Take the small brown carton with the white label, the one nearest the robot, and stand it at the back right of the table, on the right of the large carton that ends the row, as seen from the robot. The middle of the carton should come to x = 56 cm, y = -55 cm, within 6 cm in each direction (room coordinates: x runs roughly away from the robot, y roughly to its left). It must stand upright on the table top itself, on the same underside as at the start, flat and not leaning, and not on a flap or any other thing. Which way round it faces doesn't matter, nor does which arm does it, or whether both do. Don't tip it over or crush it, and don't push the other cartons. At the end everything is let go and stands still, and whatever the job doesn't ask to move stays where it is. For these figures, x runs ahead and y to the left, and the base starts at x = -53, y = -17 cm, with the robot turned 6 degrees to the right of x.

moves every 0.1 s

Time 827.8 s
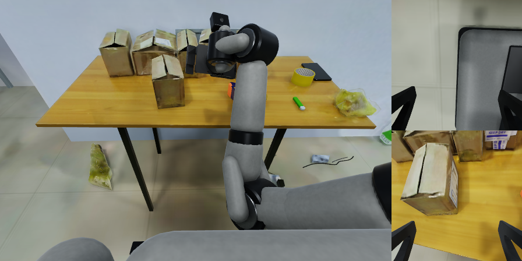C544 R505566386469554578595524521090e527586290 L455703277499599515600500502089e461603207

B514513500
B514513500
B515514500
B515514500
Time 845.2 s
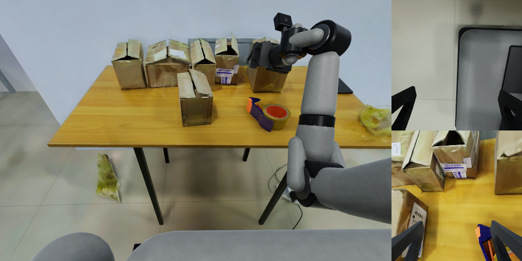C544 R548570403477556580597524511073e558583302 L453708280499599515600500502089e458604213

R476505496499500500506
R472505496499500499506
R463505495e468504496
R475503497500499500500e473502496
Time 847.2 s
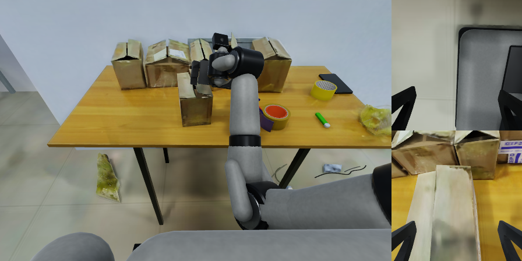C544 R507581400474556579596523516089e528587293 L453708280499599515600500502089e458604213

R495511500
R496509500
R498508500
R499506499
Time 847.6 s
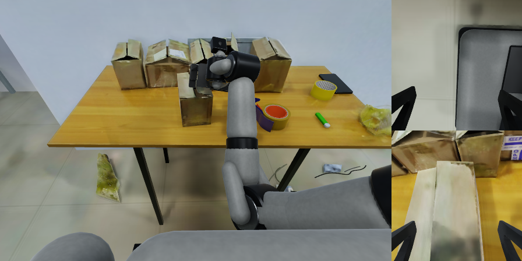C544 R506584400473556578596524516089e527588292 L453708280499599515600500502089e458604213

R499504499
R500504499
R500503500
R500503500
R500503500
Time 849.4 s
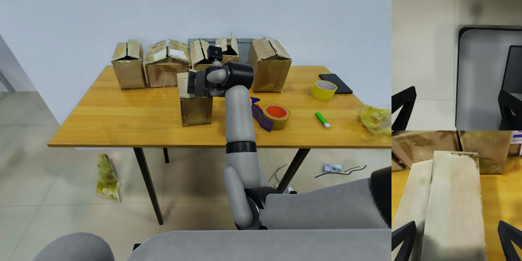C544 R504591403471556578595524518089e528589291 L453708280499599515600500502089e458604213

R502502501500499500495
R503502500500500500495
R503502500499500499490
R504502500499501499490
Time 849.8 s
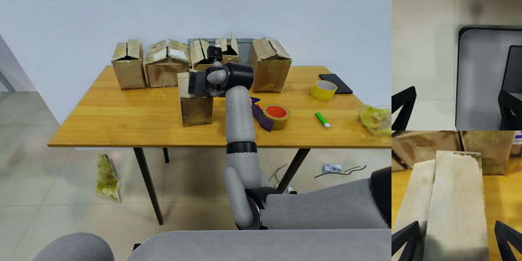C544 R503591403470555578595524519079e528589291 L453708280499599515600500502089e458604213

R503502500500500499490
R503502500499500499490
R503501500499501499490
R502501500499501500490
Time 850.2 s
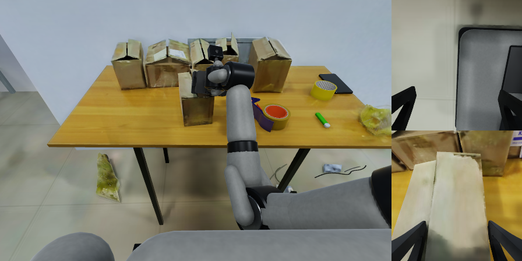C544 R504590403471555578595524519065e529589291 L453708280499599515600500502089e458604213

R500501500500500500490
R500502499500500500490
R500502499499500500490
R500502499499500500495
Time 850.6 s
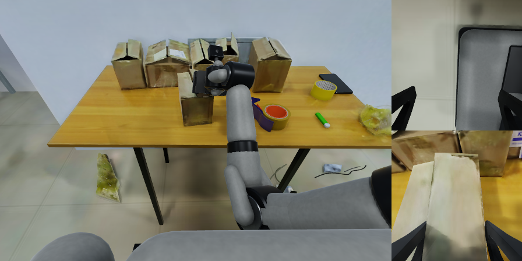C544 R504590403471555578595524519060e529589292 L453708280499599515600500502089e458604213

R500502499500500500495
R499501499500500500495
R500501499500500500505
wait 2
R500495500
R500488500
R499483499499500500500
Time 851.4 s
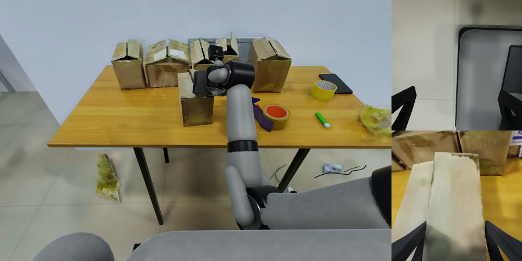C544 R504590403471556577595523519060e529589292 L453708280499599515600500502089e458604213

R499478501
R501482502
R500485503
R499486503
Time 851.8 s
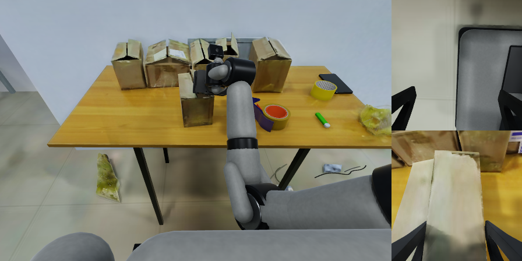C544 R505590402472559576596523518060e528588292 L453708280499599515600500502089e458604213

R499487503
R499487503
R499487503
R499489503
R499491502
R499496501
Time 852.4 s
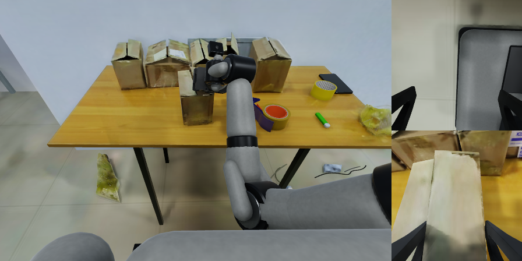C544 R504588402471558577596523518060e528587293 L453708280499599515600500502089e458604213

R500497501
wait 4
R501492500
R502485500
R506474501
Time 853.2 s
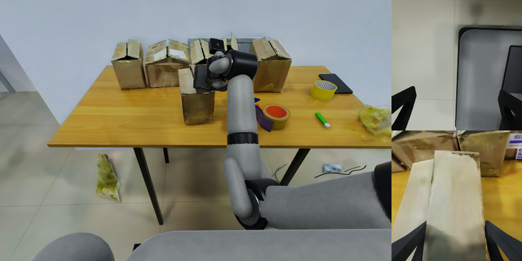C544 R505585403472558576596523518060e528586294 L453708280499599515600500502089e458604213

R510466502502500501500
R518466503503501501500
R523469503503501501500
R530480502502502500500
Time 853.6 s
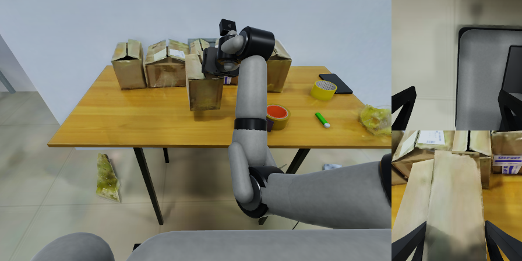C544 R513572404472555579596524517060e529582298 L453708280499599515600500502089e458604213

R534486502502502500500
R530494501
R531495501501502500500
R532493501502502500500
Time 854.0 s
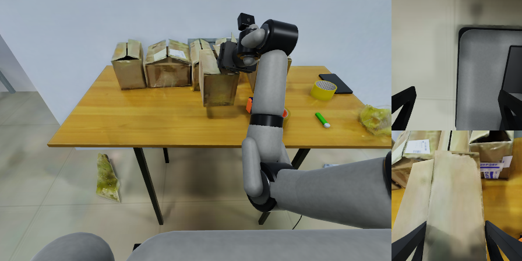C544 R525569405474554580596525514060e535582300 L453708280499599515600500502089e458604213

R531493501
R532496500501502499500
R533495500
R532496500501502499500
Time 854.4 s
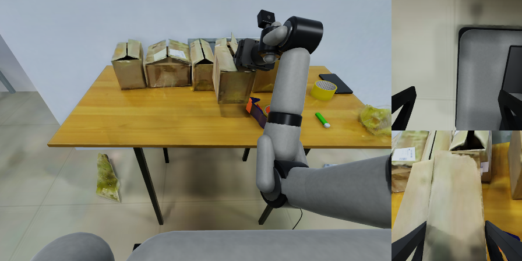C544 R539568405477553582596525511060e542582302 L453708280499599515600500502089e458604213

R533497500
R534497499500501500500
R533497499
R533498499500502499500
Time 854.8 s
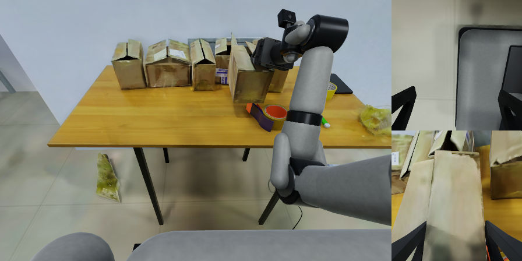C544 R551567405479553582597525508060e550582303 L453708280499599515600500502089e458604213

R533498499500502499500
R533498499
R532500499499501499500e527497499
R533499499499501500500
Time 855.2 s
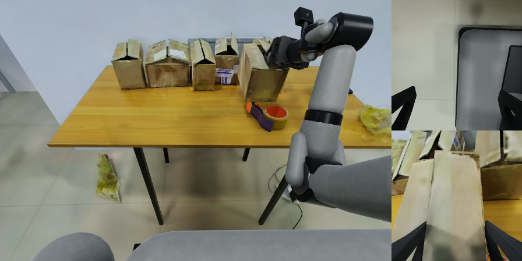C544 R561566405479553583596525508060e557582303 L453708280499599515600500502089e458604213

R537500499499503498500
R535501499499502499500
R534500500500501500500
R534498500500502499500
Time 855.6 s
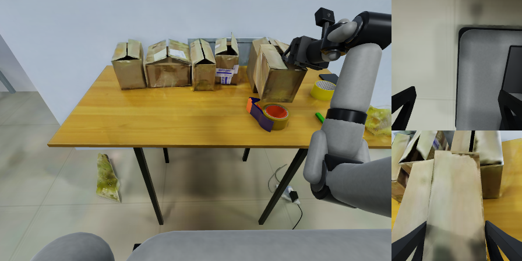C544 R577567404484554583597525503060e566580302 L453708280499599515600500502089e458604213

R534498500500502499500
R534498500500502499500
R534498499
R534499499500502499500e526492495
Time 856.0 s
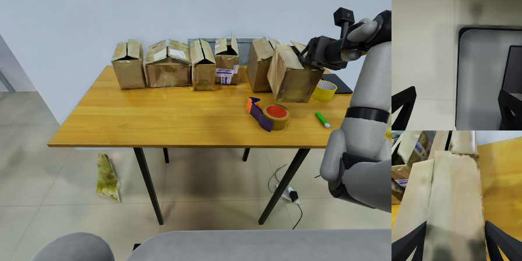C544 R588566404487554583597524500060e573578301 L453708280499599515600500502089e458604213

R535498500
R538498499499503499500
R537497498499503499500
R536496499
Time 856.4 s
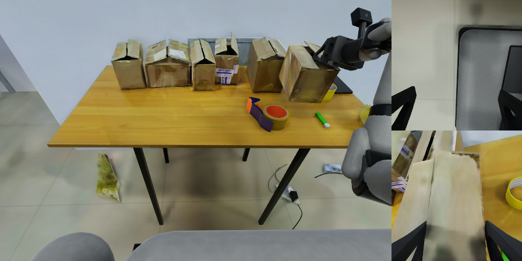C544 R601567405488555582597525498059e582574300 L453708280499599515600500502089e458604213

R535497499500502499500
R536498501500503499500
R531497504500502499500
R531496503
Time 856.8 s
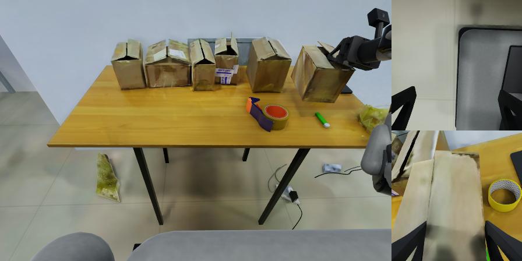C544 R613567406490556582597524495059e587569299 L453708280499599515600500502089e458604213

R521495501500502499500
R514495506
R511498510
R512497510
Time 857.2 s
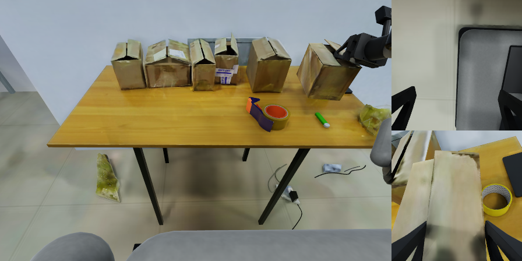C544 R618566408491556583597525494059e589565300 L453708280499599515600500502089e458604213

R510497508e509483501
R510496506e508484501
R509496503499501499500
R507497503
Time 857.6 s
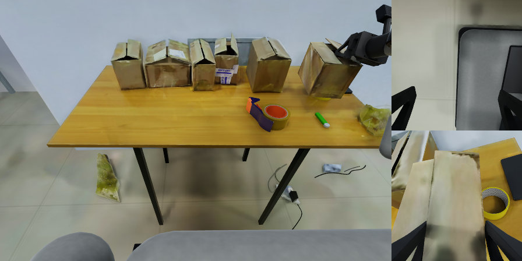C544 R621566411491556582597525494059e591560301 L453708280499599515600500502089e458604213

R503497506
R504498507
R503498506
R502498503
